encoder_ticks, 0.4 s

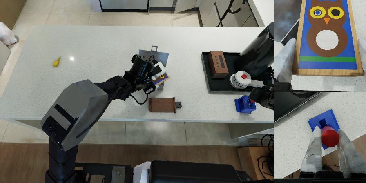R joints -11 99 -58 19 -8 17, 345 -413 103, 40 -22 -89, -48 -88 0, 19. L joints -35 119 -78 0 -1 26, 414 27 111, 55 -44 -70, -78 -57 -25, 76. Camera 72 74 691, 43 2 -90, 4 -100 0
1923,3179,1392,2262,1953,2240,19,1649,3405,1164,2044,2041,2341,76

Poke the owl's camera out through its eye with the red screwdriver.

1924,3152,1268,2402,1955,2238,0,1651,3411,1168,2042,2044,2341,36
